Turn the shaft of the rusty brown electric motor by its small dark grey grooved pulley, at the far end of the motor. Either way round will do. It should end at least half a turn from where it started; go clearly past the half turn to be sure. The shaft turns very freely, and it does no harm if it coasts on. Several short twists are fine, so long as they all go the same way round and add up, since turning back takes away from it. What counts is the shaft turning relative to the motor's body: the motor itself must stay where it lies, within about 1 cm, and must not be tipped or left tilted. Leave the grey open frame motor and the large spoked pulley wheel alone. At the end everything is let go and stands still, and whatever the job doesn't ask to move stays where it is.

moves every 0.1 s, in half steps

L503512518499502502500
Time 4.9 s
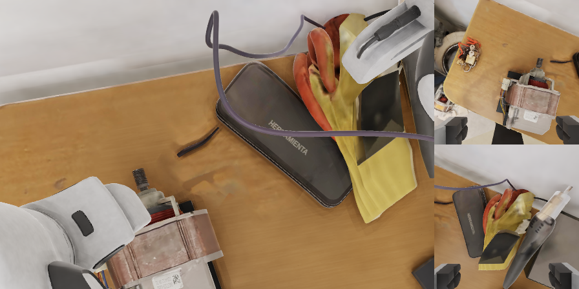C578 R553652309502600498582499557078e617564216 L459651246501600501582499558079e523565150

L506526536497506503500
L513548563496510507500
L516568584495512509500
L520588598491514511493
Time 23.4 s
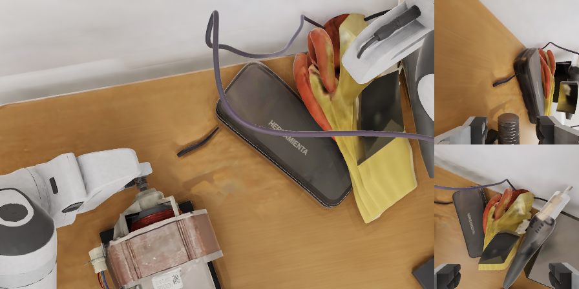C578 R553652309502600498582499557078e617564216 L469707278579553529550415518043e438594182

L504506498
L497502497497500503514
L488496495497500503514
L474478494496500507521
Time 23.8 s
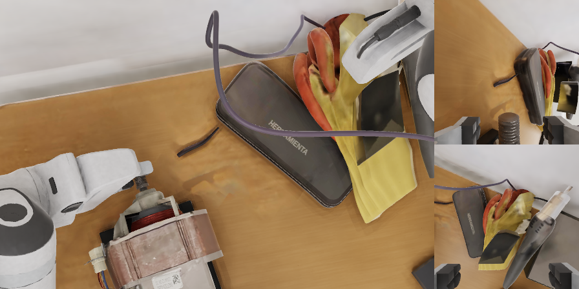C578 R553652309502600498582499557078e617564216 L468707278579554529551416518058e439593182

L459460489495500509512
L449432489492500516518
L445412488488500524511
L451398487484498531507
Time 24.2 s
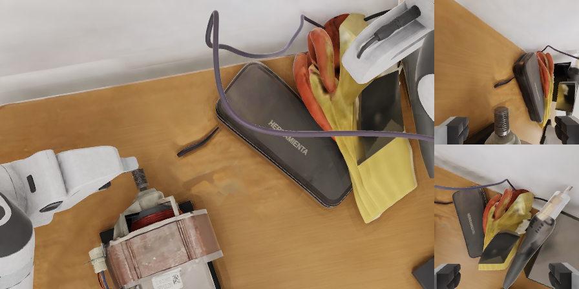C578 R553652309502600498582499557078e617564216 L462698278575559529557420518077e446585180

L459390487479498537500
L474406484478498536500
L485426480476498535500
L494460476481498526500
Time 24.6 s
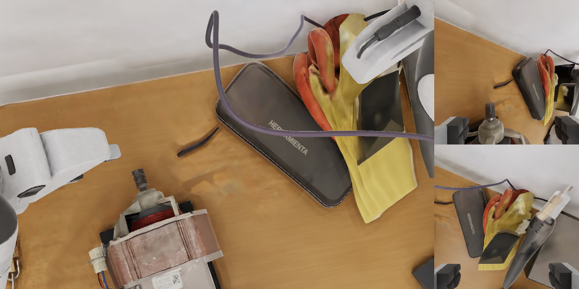C578 R553652309502600498582499557078e617564216 L458683278565572525569431521077e462571181

L497484479484496516500
L497498482489496507500
L495502488493494502500
L495500493496494499500
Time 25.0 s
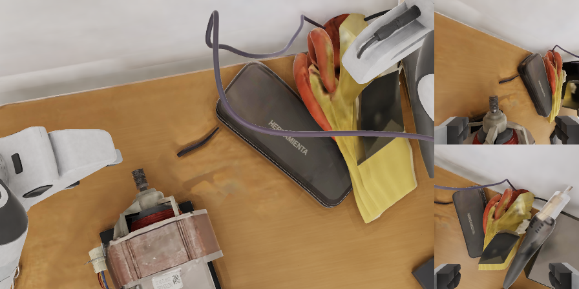C578 R553652309502600498582499557078e617564216 L457682276560577522573436524077e470567183

L495498496497494497500
hold
hold
L502498504
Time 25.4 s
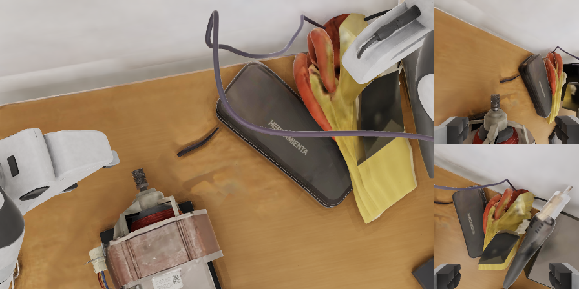C578 R553652309502600498582499557078e617564216 L457682275560577522572436526077e470567183

L502498504
hold
hold
hold
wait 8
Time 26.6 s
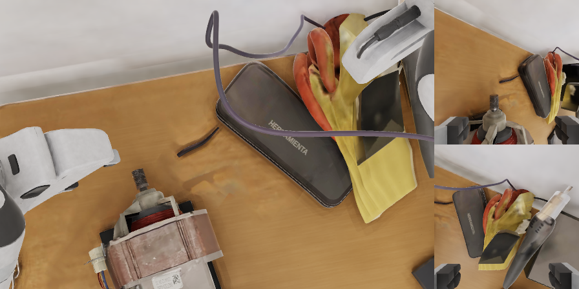C578 R553652309502600498582499557078e617564216 L457682276561576522572435527077e470567183

hold
hold
hold
hold
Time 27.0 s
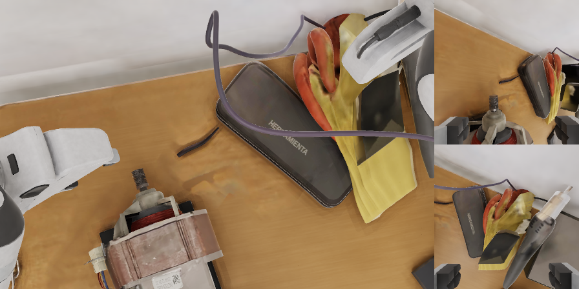C578 R553652309502600498582499557078e617564216 L457682276561576522571435527077e469567183

done
